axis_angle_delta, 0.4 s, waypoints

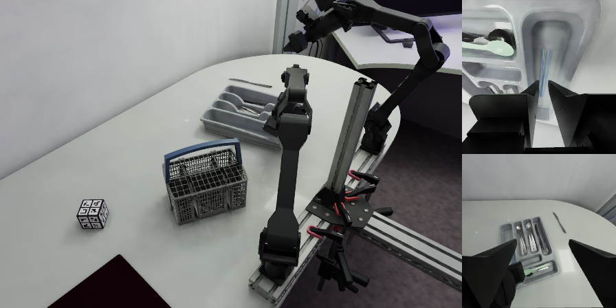R 353 -293 314, 76 1 -65, 0 -100 -1, 86. L 316 -144 74, 39 -3 -92, -28 95 -15, 14. Camera -181 690 788, 48 -58 -66, -77 -64 0

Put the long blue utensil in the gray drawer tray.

right position: 0.0 0.0 0.0; rotation: -0.16 -0.81 -0.57 0.1
left position: -0.6 1.1 2.1; rotation: -0.84 -0.53 -0.09 4.2; gripper: 8.6
